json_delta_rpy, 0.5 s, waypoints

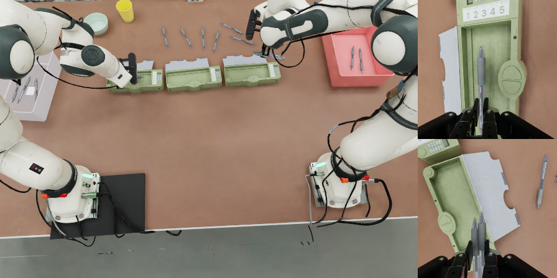R 500 -278 139, 6 2 -100, 96 -28 5, 20. L 465 342 58, 37 -1 -93, -93 1 -37, 10. Camera -247 -3 1105, 35 -2 -94, -5 -100 0

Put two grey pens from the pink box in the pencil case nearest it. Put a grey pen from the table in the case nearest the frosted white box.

{"right": {"position": {"x": -19.1, "y": 62.0, "z": -15.8}, "rotation": {"roll": -5.8, "pitch": -16.3, "yaw": 14.1}, "grip": 0.00}, "left": {"position": {"x": 0.9, "y": 1.4, "z": 0.8}, "rotation": {"roll": 0.3, "pitch": -0.1, "yaw": 0.1}, "grip": 0.00}}
